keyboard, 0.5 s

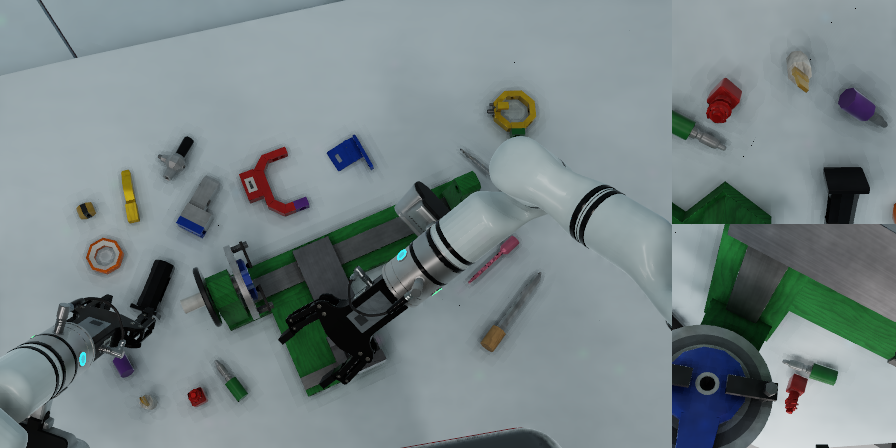R -29 959 116, -71 54 -46, 67 29 -68, 62. L -248 972 168, 15 89 44, -95 1 30, 45. Camera 1063, 0 96 27, 100 0 0

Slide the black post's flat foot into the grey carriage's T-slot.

L> d2 f28
